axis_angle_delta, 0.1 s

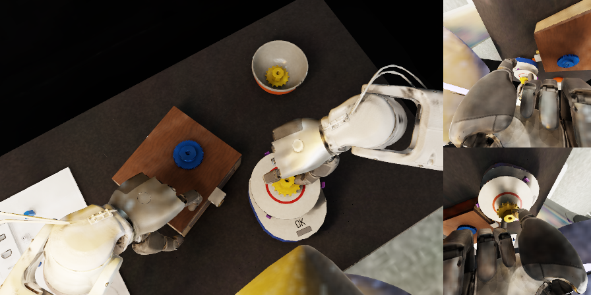R 324 -173 149, -8 4 -100, -64 -77 2, 23, tips -42 -78 194, -40 -112 198, -22 -78 99, -2 -81 93, 16 -87 81. L 345 38 199, -19 -16 -97, 64 -77 0, 44, tips -47 70 192, -46 128 199, -20 79 100, 0 81 94, 18 85 83. Camera 222 31 955, 26 -15 -95, -50 -86 0

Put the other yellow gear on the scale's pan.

right position: -0.1 0.0 -1.2; rotation: -0.74 -0.38 0.56 0.1; gripper: 0.0; index: 0.0 0.1 0.0; middle: 0.0 0.0 0.0; little: 0.0 0.0 0.0
left position: 0.0 0.0 0.0; gripper: 4.5; thumb: 0.0 0.0 0.0
